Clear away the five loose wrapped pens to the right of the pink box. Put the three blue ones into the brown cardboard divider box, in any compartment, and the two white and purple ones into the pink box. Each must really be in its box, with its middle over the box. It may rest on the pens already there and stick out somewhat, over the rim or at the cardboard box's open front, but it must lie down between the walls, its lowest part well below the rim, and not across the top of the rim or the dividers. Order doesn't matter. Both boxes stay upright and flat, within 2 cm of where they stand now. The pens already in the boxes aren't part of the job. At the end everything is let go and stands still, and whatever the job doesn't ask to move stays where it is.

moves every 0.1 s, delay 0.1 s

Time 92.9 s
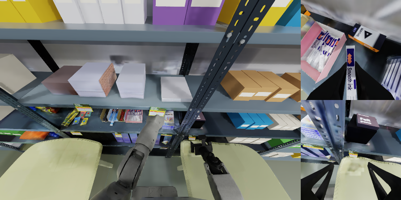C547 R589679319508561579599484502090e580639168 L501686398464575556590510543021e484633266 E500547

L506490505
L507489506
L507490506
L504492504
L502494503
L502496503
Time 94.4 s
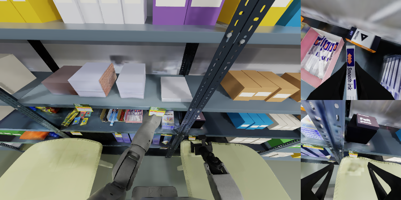C547 R589679319508561579599484502090e580639168 L497684401476575562595505531021e475635265 E500547

L440502507501516499500
L443502507500518499500
L442500508500519498500
L451511507500515499500e444491503
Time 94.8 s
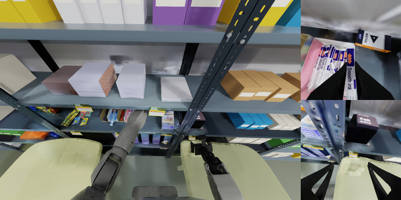C547 R589679319508561579599484502090e580639168 L479685403493575566600501510021e453637264 E500547

L459520507501511500500e458491504
L471526504501504502500
L486529500
L505525498
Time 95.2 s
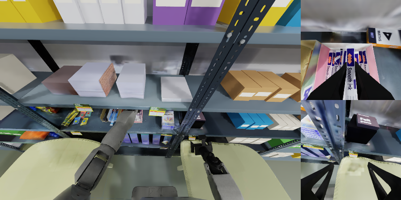C547 R589679319508561579599484502090e580639168 L465692406500574567600501498021e439634265 E500547

L507519499
L503508501500500499514
L501501502500499500510
L500499502500500500506
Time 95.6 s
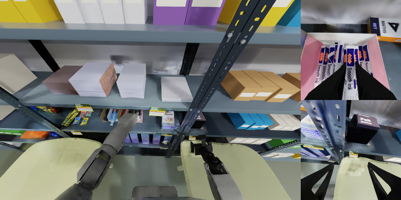C547 R589679319508561579599484502090e580639168 L467699405502575566600500497027e441634266 E500547

L502499501
hold
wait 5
L499494497
L499487494
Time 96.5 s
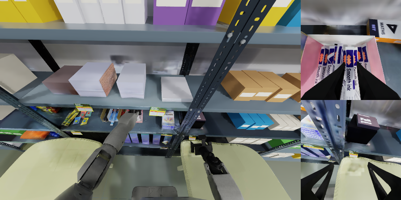C547 R589679319508561579599484502090e580639168 L468699405502575566600500496030e441634265 E500547

L501475489
L497469483
L496471474
L497477466
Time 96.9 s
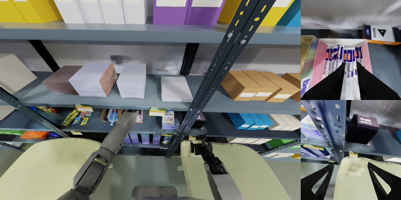C547 R589679319508561579599484502090e580639168 L468687401503574567600500496030e438636260 E500547

L498490461
L498500461
L499503470e481503477
L497503478e480499486
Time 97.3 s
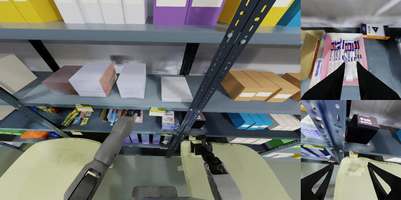C547 R589679319508561579599484502090e580639168 L468682388503574567600499496030e433640249 E500547

L494500491
L494497499
L499498501
hold
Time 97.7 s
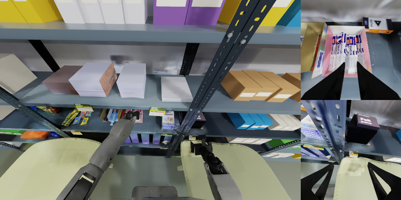C547 R589679319508561579599484502090e580639168 L466684384502575566600500496030e428639246 E500547

hold
hold
hold
hold
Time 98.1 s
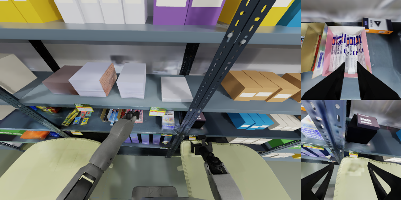C547 R589679319508561579599484502090e580639168 L466683384502575566600500496030e428639246 E500547

hold
hold
hold
hold
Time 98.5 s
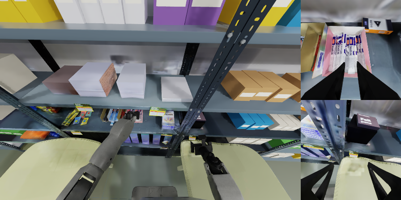C547 R589679319508561579599484502090e580639168 L466683384502575566600500496030e428639246 E500547

hold
hold
hold
hold
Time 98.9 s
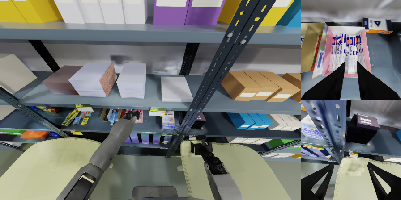C547 R589679319508561579599484502090e580639168 L466683384502575566600500496030e428639246 E500547

done
